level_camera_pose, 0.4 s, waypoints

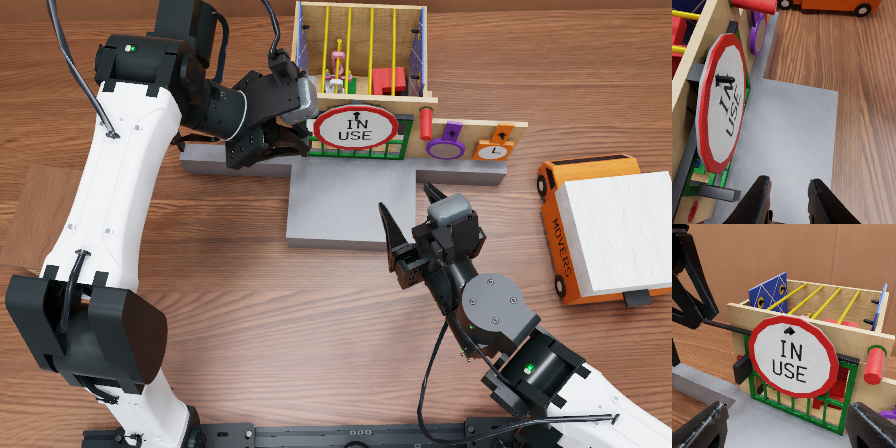R 85 643 252, -41 11 91, 91 0 41, 59. L -49 643 336, 73 69 5, 12 -5 -99, 16. Camera 893, 0 94 33, 100 0 0
R521661313459511591591500541059 L488661334573569505512495401016

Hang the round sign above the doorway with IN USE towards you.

R521661313459511591591500541060 L487661332572569505510497401016
